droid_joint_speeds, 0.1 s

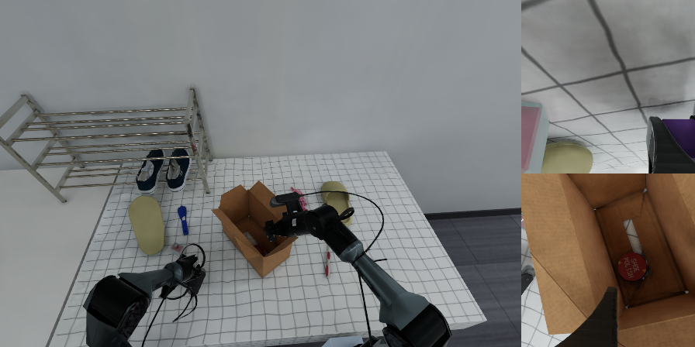R joints 28 86 -79 10 57 10, 316 -82 247, 39 38 -84, 35 -90 -24, 75. L joints -30 101 -40 45 51 43, 258 295 25, 18 55 -82, -95 31 0, 22. Camera -73 -9 926, 67 -3 -74, -4 -100 1

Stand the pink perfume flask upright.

[0.00, 0.00, 0.00, 0.00, 0.00, 0.00, 0.24, 0.01, 0.00, 0.00, 0.01, -0.01, -0.01, 1.00]
